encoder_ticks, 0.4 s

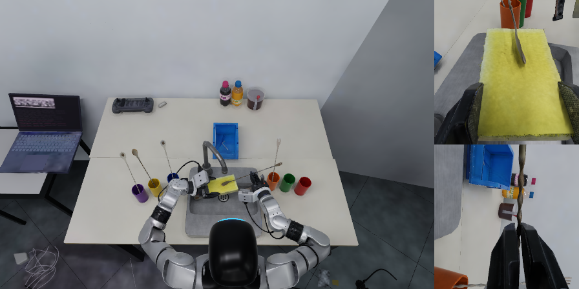R joints -40 -59 50 -32 -34 44 17, 373 -101 157, 92 30 -26, 23 13 96, 5. L joints -46 46 -23 1 -34 29 -56, 327 41 137, 22 -89 -41, -97 -25 1, 58. Camera -86 32 1086, 54 1 -84, 0 -100 -1
1593,1378,2620,1689,1661,2544,2236,5,1527,2567,1783,2062,1658,2383,1414,58

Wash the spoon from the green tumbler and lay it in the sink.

1594,1373,2617,1690,1669,2542,2232,0,1494,2530,1770,2078,1664,2393,1428,35
